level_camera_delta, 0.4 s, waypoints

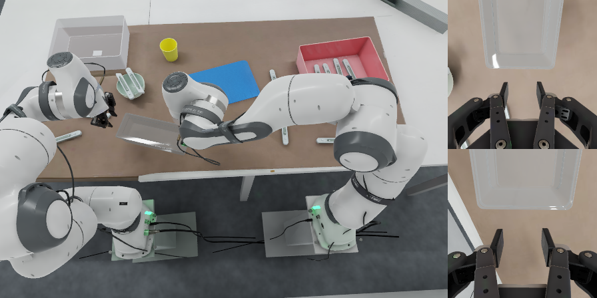R -131 924 411, 1 100 -3, 24 2 97, 46. L -453 922 489, 0 100 -1, -22 -1 -97, 45. Camera 1026, -2 93 37, 100 2 0

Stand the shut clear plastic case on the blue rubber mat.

R499511502502501500499 L500510503501502501499
